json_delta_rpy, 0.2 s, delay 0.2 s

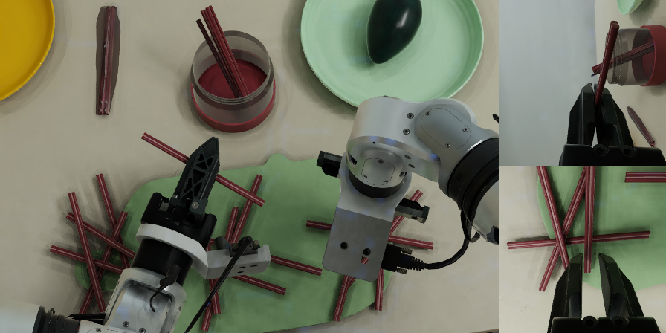R 283 -118 28, -6 2 -100, 28 96 0, 14. L 323 28 102, 94 -35 -1, 3 12 -99, 2. Camera 26 -20 833, 36 2 -93, 0 -100 -2

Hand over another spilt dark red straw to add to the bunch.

{"right": {"position": {"x": -0.2, "y": 0.6, "z": -0.4}, "grip": 0.13}, "left": {"grip": 0.00}}
